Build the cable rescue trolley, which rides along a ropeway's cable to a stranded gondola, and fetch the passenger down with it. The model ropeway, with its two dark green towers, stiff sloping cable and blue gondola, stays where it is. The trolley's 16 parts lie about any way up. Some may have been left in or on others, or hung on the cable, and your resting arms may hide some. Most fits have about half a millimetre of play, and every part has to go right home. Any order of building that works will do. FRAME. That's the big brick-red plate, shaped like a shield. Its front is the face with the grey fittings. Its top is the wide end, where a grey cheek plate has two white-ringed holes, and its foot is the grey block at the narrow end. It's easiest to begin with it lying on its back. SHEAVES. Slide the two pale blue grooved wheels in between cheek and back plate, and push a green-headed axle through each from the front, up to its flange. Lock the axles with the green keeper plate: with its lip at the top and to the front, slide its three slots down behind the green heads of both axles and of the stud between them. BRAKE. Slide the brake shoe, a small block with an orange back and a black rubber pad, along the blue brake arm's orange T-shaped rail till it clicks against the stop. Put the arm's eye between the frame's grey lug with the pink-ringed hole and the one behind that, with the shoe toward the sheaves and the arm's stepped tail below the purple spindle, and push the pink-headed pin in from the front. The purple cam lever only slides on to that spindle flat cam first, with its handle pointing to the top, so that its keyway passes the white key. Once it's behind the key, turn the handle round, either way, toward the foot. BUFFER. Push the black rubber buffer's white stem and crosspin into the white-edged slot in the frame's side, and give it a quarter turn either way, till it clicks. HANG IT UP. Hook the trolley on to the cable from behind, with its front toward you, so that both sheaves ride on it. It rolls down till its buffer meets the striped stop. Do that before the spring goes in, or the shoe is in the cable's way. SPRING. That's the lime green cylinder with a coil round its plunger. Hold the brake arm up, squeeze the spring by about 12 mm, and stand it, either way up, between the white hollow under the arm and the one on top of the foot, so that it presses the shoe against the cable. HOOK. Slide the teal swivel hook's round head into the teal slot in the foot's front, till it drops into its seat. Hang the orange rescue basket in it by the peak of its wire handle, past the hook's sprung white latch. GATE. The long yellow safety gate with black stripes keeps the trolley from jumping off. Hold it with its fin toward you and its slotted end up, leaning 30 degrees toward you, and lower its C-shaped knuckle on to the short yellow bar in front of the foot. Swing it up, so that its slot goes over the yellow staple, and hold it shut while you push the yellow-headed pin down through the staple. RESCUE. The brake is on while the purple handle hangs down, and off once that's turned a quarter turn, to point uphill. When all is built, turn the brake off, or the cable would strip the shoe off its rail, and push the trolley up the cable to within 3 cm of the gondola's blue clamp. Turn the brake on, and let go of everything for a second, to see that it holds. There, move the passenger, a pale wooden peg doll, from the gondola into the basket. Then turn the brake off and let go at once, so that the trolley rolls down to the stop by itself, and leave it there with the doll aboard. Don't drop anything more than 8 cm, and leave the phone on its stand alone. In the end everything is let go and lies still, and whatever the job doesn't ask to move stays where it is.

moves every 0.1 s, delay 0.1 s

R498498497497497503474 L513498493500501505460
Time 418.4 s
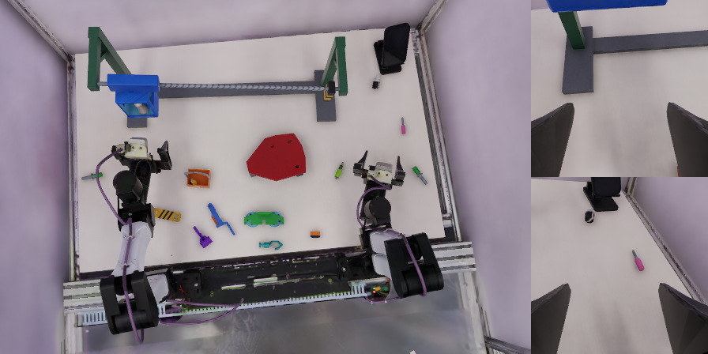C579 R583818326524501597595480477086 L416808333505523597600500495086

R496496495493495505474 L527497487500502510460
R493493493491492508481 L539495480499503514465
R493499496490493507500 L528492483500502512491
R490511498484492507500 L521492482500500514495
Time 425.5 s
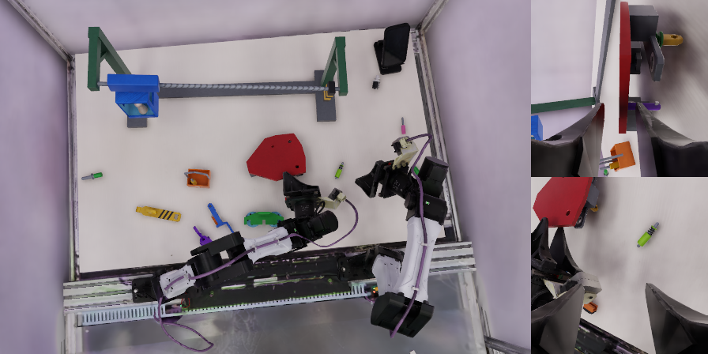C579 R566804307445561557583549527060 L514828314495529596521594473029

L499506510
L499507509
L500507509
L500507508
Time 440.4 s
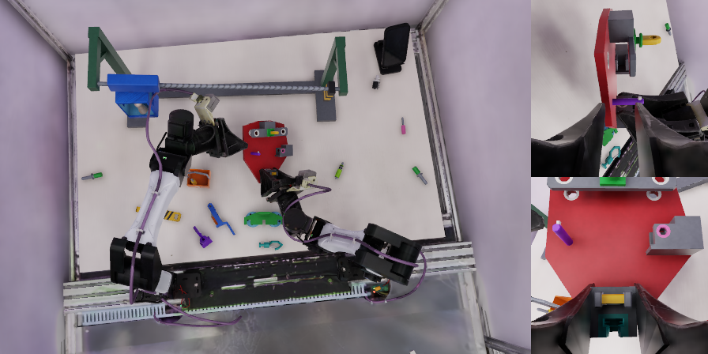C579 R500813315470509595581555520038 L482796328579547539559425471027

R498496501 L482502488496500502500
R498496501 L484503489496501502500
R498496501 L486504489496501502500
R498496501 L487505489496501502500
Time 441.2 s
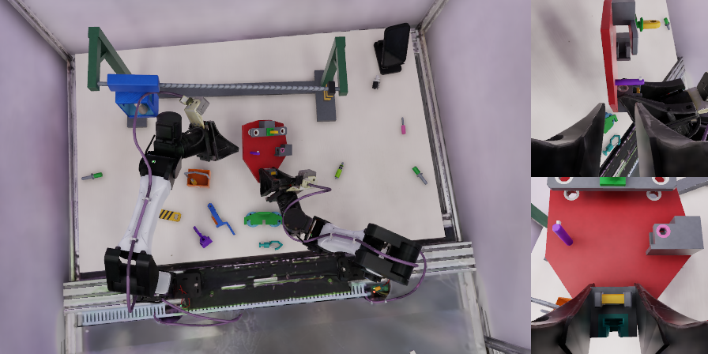C579 R499812315470508595580556521038 L476793325579547539559425471027

L494506495497500502500
L494506495497500502500
L494505496497500502500
L494505496497500502500
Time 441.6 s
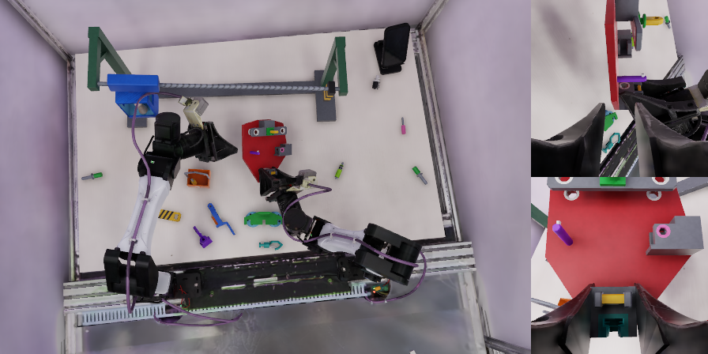C579 R499812315470507595580556521038 L476794324579548538559425472027

L495504497
L497503498
hold
hold
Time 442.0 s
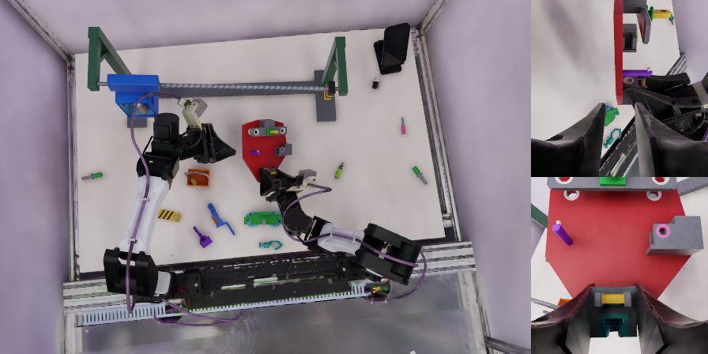C579 R499812315470507595580556521038 L474795323578550537560425474027

hold
hold
L500499502
L500499502
L500499502
L500499502
L500499501
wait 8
R499504497497500493490
R497509494493500486490
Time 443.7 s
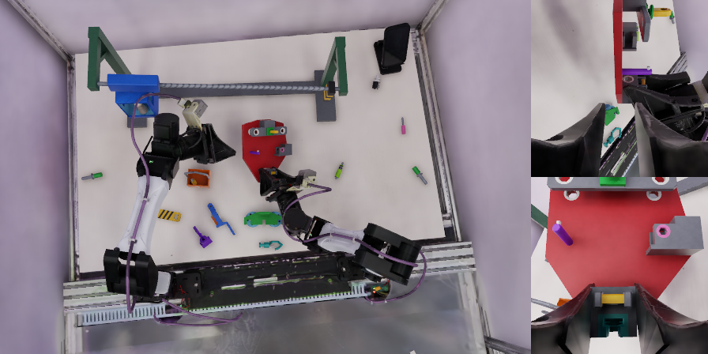C579 R499812315470508595580556521038 L474795323578550537560425474027

R497513492490501480490
R500514490489501477490
R503515488488502475490
R507518488488503473490
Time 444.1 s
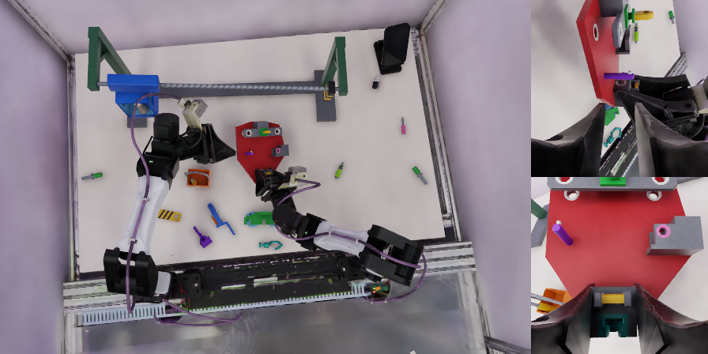C579 R496815314471519594588545518038 L474795323578550537560425474027

R510520488488504472490
R513521488488504471490
R515522489489504472490 L487502493502498502500
R517524490491505473490 L474504485502495504500
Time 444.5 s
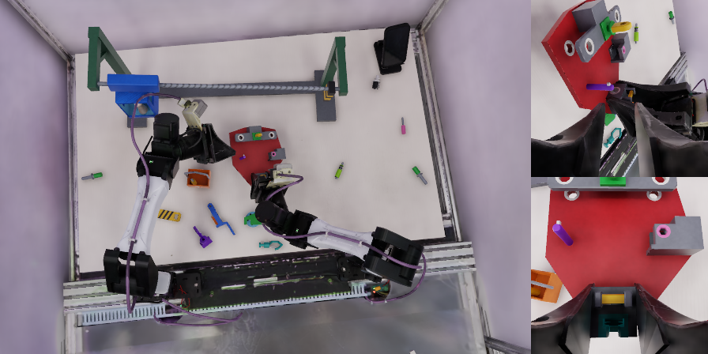C579 R493816312475535590595528516038 L474795323578550537560425474027

R519524490492505474490 L463508477503493507500
R519520491494505479490 L470511478502495507500
R518516493497504483490 L471517476500495508500
R517515495498504486490 L470524474498495508500
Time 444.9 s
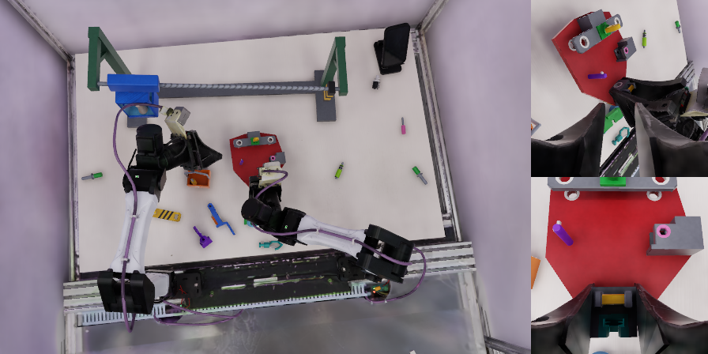C579 R494822310483548586598512513038 L464791319573549548565430472027

R516516495499504486490 L463530469496493509500
R513513496500504488490 L470525474496495508500
R513513496501504490490 L471522474497496508500
R513513497502503492490 L470523473497496508500
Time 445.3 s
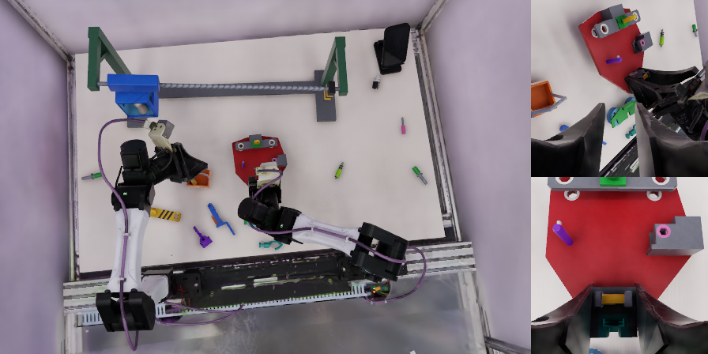C579 R495826310486551585599507513038 L455793314567551554571434475027

R513514498503503493490 L463529468495494509500
R513513499503503493490 L471526472495496507500
R514513498503503494490 L473524471496497508500
R516515497503503493490 L472526470495497507500
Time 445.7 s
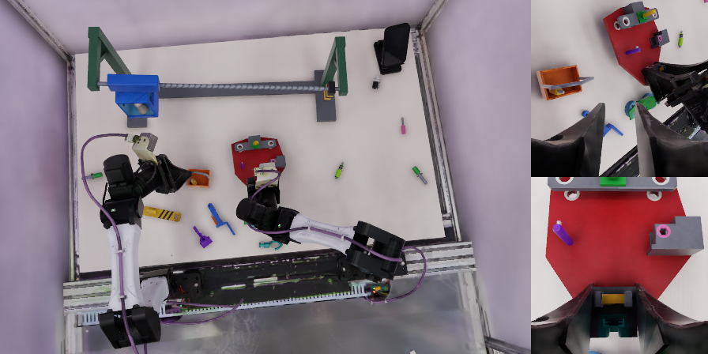C579 R494828310486551585599507513038 L444795308558554561577440479027

R517516497503503493490 L465528466495495508500
R517515497502503492490 L474525471494496506500
R517515497502503492490 L479523472495498505500
R517514497502503492490 L484524474494500504500
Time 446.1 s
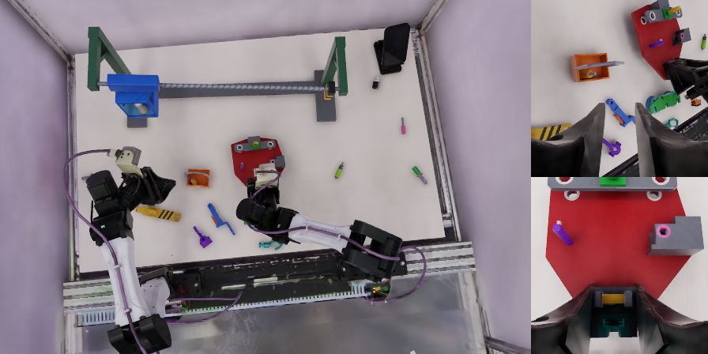C579 R494831310486551585599507513038 L433797302549556567583447484027

R517513497503503493490 L483525474494499503500
R518513497503503492490 L486523476494500502500
R519513496502503492490 L492520478494501500500
R518512496502503492490 L497519481494502499500
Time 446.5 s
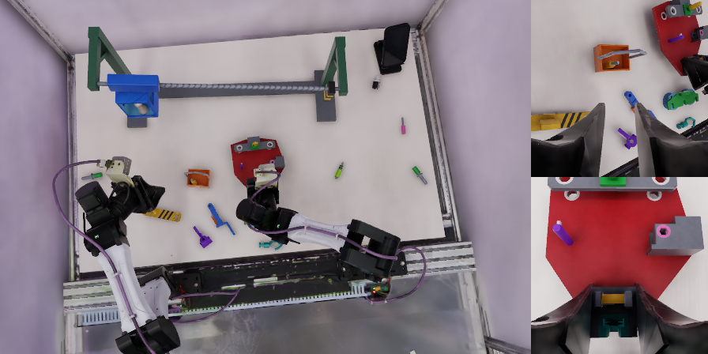C579 R493832310486551585599507513038 L425799298540559570588454489027

R518511497502503492490 L500518482494503498500
R518511496502503492490 L502517484494503497500
R519514496502503492490 L505516486494503496500
R519516496502503492490 L508515488494503495500
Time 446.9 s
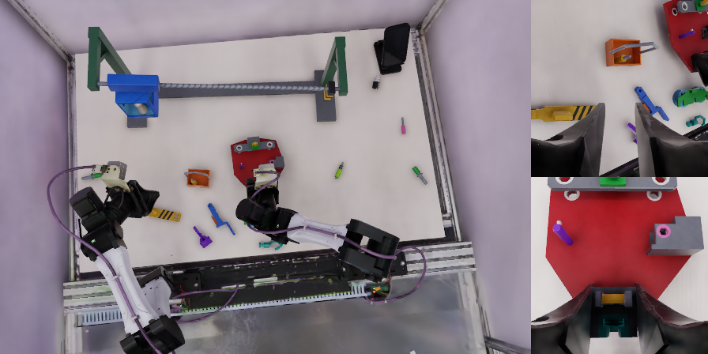C579 R493833310485551585599507513038 L422800296537560571589456490027

R519519496502503492490 L510514489494504494500
R518517496502503492490 L510514490495504494500
R518513497502503492490 L510514490494503494500
R518509497503503493490 L510514491494503494500
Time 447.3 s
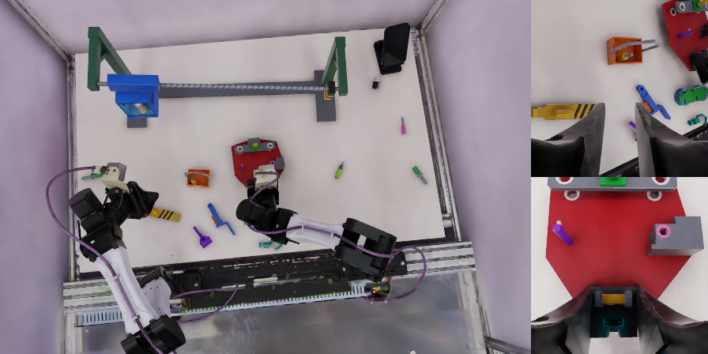C579 R493835310486551585599506513038 L422801295538560570589456489027

R518507497503503493490 L509512492495503495500
R518508496503503493490 L506508495496502496500
R519508496502503492490 L504505498498501498500
R518506497502503492490 L502503500
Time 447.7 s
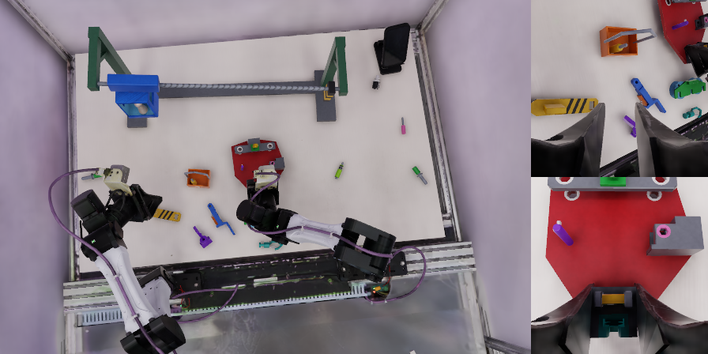C579 R494836309486551585599506513038 L424803293542561567587452489027

R514502500503503494490
R510499501503503496490
R507499501502502497490 L499499501
R504499500
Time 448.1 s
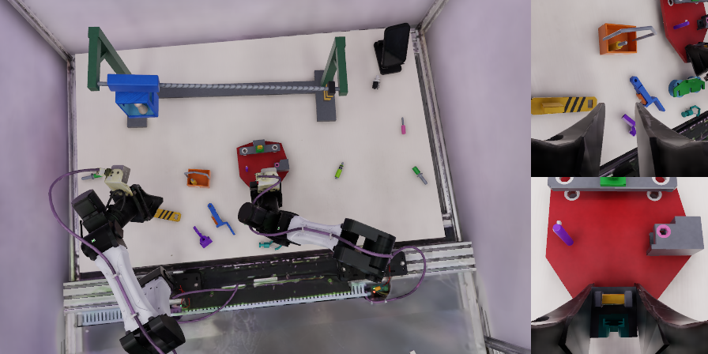C579 R497837309490550586599501511038 L424804292542561566587451490027

hold
hold
hold
hold
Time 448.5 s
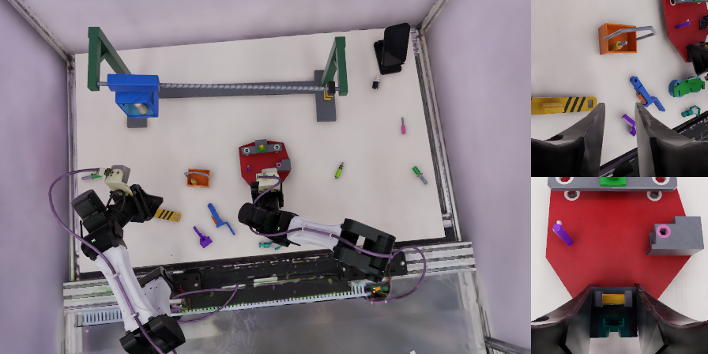C579 R498837309491550586599500510038 L424804292542561566587451490027

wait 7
R499503500
R499507500
R499507500
R499509500
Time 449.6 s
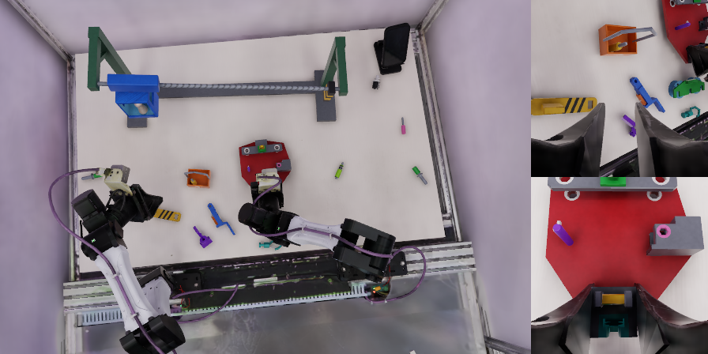C579 R498838309491550586599500510038 L424804293542561567587451490027

R498512500
R498513500
R498515500
R498515500
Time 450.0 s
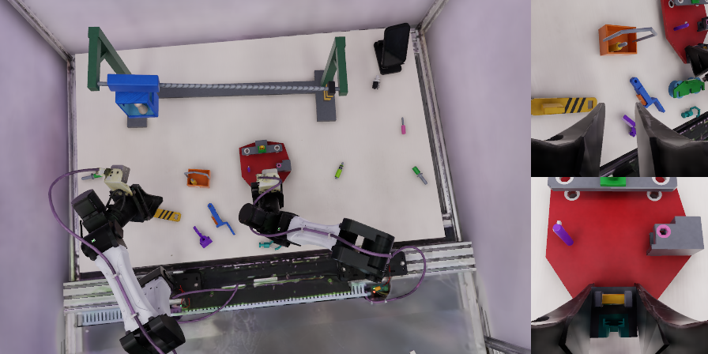C579 R498839309491550586599500510038 L424804293542561567587451490027

R498512500
R498509500
R498507500
R498506501
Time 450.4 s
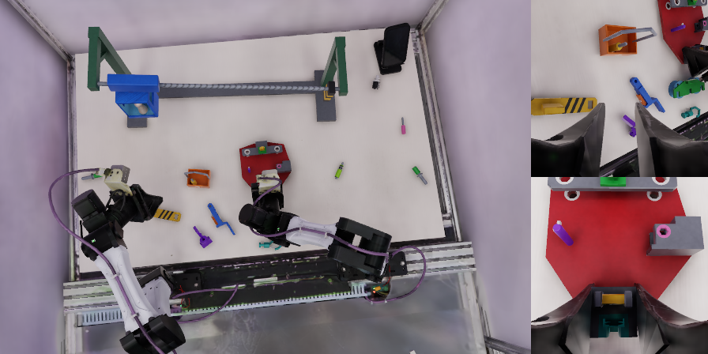C579 R498841309491550586599500510038 L424804293542561567587451490027

R498507501
R498507500
R499506500
R500504500
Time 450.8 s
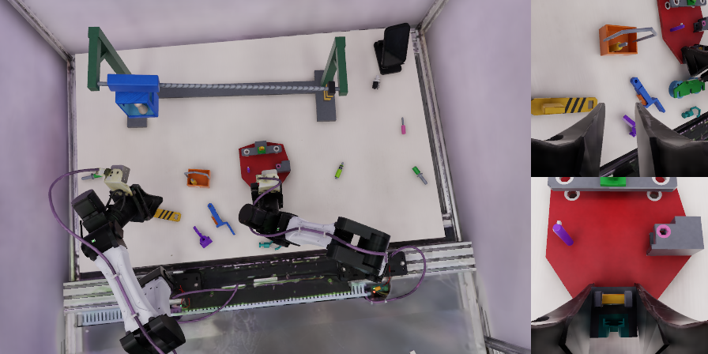C579 R498842309491550586599500510038 L424804293542561567587452490027

hold
hold
hold
hold
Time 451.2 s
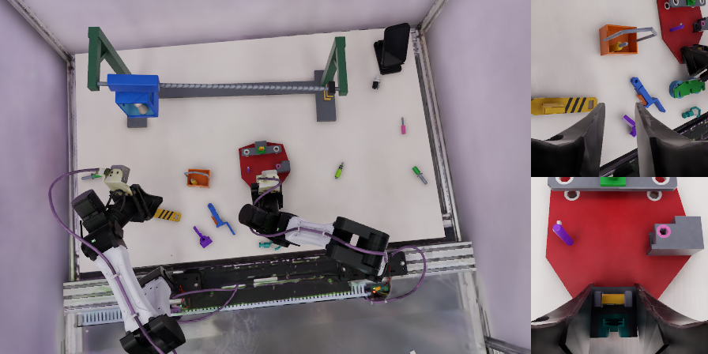C579 R498842309491549587600501510038 L424804293542561567587452490027

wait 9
R500501500500500500514
R500501499500500500512
R500501499500500500512
R502503499
R503504498
